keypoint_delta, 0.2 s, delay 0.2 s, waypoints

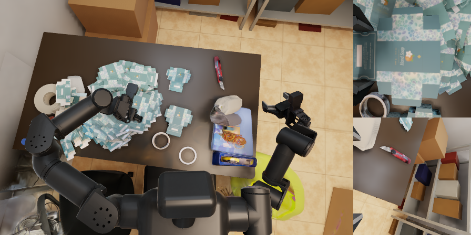R 452 1022 304, -31 57 76, 93 0 38, 107. L -232 1084 211, -3 100 -5, 97 1 -26, 80. Camera 1220, 0 98 19, 100 0 0

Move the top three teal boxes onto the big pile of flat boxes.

L485498497491501515510500511
